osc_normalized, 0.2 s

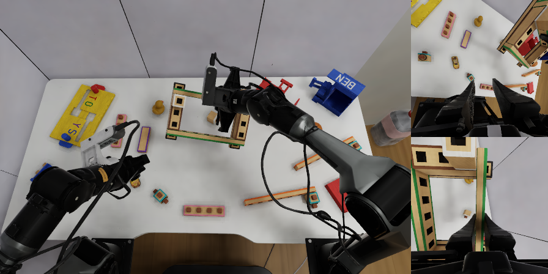R 401 3 227, 52 46 -72, 85 -19 50, 15. L 194 208 242, 40 -23 -89, 32 -87 37, 38. Camera 12 8 854, 40 3 -92, 0 -100 -4

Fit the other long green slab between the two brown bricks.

[-0.037, 0.001, -0.150, -0.060, 0.119, 0.019, 1.00, 0.000, 0.000, 0.000, 0.000, 0.000, 0.000, 0.24]
